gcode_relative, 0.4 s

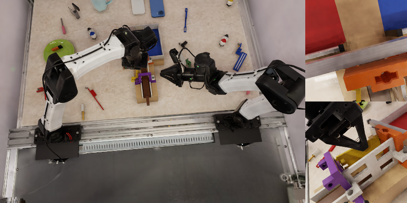R 211 -83 110, 26 92 -30, 78 -39 -48, 15. L 263 27 86, 12 -5 -99, -16 -99 3, 4. Camera -143 -11 912, 28 -2 -96, -8 -100 0

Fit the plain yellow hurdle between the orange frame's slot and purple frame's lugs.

T1 G91 G1 X0.0 Y0.0 Z0.0 A0.0 B0.0 C0.0 S14.5
T2 G91 G1 X-0.4 Y-2.1 Z0.0 A0.5 B0.0 C0.9 S0.0
